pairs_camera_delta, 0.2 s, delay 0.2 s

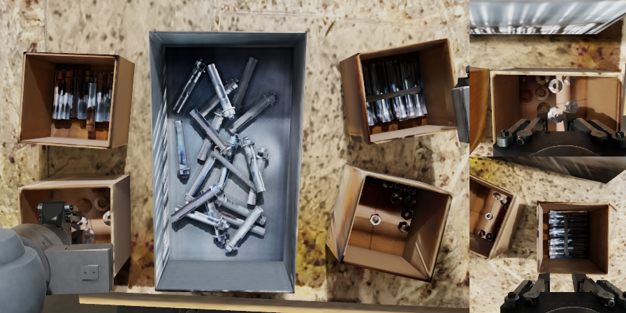R 256 -62 666, 0 -7 100, -18 -98 -7, 28. L -207 89 789, -1 -8 100, 1 100 8, 20. Camera 836, 0 7 -100

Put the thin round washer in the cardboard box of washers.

R: position x=+0 y=+0 z=+0 grip=+1 | L: position x=+0 y=-3 z=+24 rotation rx=-0.1 ry=+0.1 rz=-0.1 grip=+15
